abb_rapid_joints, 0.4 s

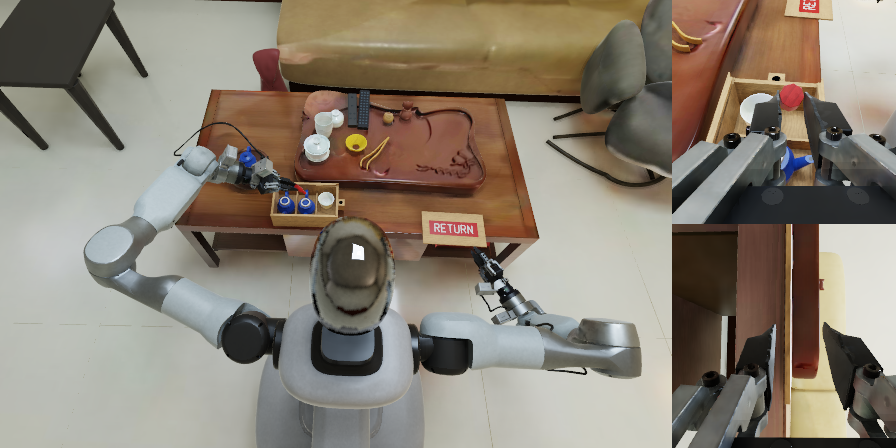R joints -37 -3 -62 90 -27 12 72, 372 -437 10, 88 48 -4, 4 1 100, 30. L joints 125 25 -86 -86 -75 0 65, 493 171 184, 8 -88 -48, -100 -9 0, 14. Camera -157 22 1176, 47 1 -88, 4 -100 1
T_ROB_R: MoveAbsJ [-36.5,-2.8,-61.7,90.2,-27.4,11.8,71.9], vmax, fine, tool0;
T_ROB_R: g_MoveTo 29.6;
T_ROB_L: MoveAbsJ [124.8,24.5,-85.9,-86.1,-75.0,-0.3,65.2], vmax, fine, tool0;
T_ROB_L: g_MoveTo 14.4;

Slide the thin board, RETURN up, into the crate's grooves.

T_ROB_R: MoveAbsJ [-37.1,-0.5,-62.1,87.8,-27.8,10.4,74.6], vmax, fine, tool0;
T_ROB_R: g_MoveTo 30.0;
T_ROB_L: g_MoveTo 8.0;
